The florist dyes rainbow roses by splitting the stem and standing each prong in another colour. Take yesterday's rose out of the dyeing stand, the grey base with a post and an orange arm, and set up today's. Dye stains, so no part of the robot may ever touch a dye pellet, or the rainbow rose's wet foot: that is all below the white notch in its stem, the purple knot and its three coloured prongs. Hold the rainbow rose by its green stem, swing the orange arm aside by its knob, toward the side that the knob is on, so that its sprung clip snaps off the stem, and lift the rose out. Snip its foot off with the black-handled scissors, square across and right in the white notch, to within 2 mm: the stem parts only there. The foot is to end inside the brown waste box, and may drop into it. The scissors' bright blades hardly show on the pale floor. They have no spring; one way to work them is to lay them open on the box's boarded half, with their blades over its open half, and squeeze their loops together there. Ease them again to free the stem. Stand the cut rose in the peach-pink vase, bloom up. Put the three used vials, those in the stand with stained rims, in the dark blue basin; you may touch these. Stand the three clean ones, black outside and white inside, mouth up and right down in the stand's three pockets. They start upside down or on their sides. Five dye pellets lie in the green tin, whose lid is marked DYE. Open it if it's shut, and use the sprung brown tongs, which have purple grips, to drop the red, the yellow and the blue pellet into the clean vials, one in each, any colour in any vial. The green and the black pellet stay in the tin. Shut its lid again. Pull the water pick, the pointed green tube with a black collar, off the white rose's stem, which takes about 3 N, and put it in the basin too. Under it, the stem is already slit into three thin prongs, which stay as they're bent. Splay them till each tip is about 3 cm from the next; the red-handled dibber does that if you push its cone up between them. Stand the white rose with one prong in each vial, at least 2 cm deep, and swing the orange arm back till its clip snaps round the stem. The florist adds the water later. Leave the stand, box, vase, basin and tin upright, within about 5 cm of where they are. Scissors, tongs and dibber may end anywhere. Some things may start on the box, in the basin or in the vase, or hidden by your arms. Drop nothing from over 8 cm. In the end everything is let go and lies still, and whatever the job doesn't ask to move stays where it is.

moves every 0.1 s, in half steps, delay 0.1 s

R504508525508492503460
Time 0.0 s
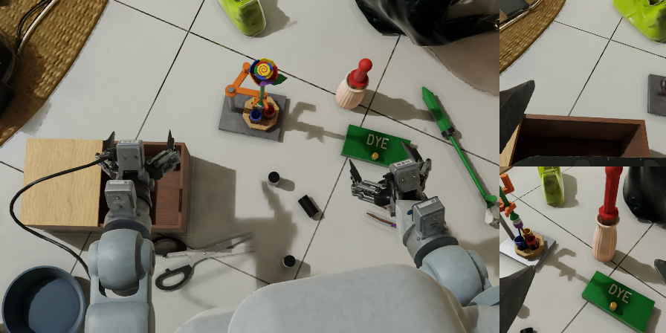C580 R555804310474556578595500532101e606733173 L451808321500558582600498502102e453754168

R506516552513482508460
R521532586521474511460
R524540605526468512472
R532548606527470510484
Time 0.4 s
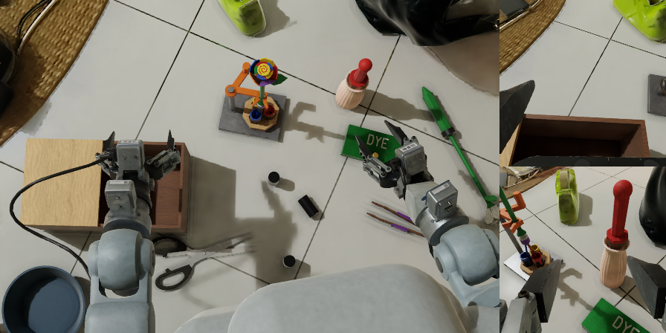C580 R554806322457543579588503547056e611738183 L451808321500558582600498502102e453754168

R532548598523472512493
R523542572515480508500
R522532552510486503500
R509520522504492503500
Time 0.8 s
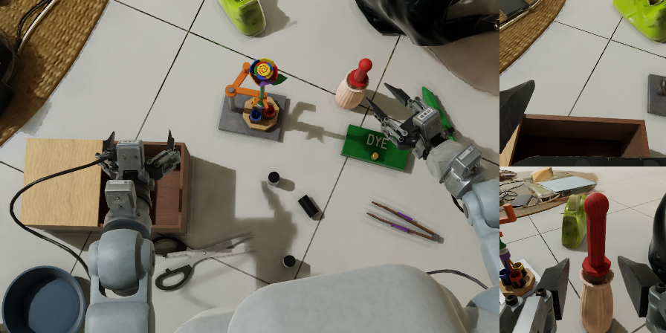C580 R558812339439527575578501563045e616748204 L451808321500558582600498502102e453754168

R509510509
R500504500
hold
hold
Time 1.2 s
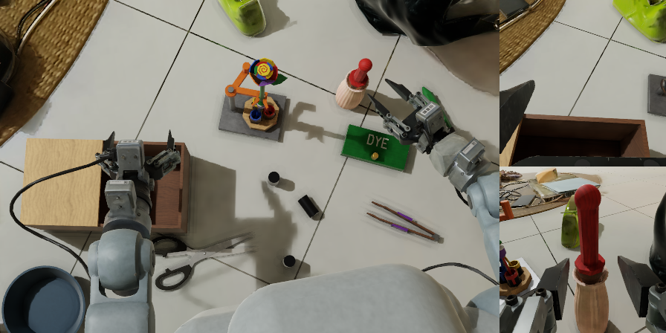C580 R560814341438526574577500564045e615750208 L451808321500558582600498502102e453754168

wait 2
R488504512
R476510527
R469512534
R471514534
R475512531
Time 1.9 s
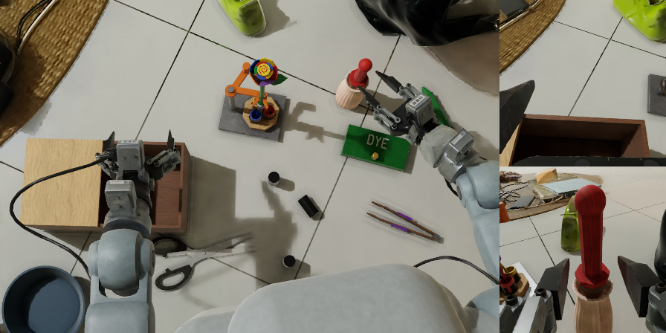C580 R555815346438525574576501564045e613753212 L451808321500558582600498502102e453754168

R478512527
R488508514
R495504503
hold
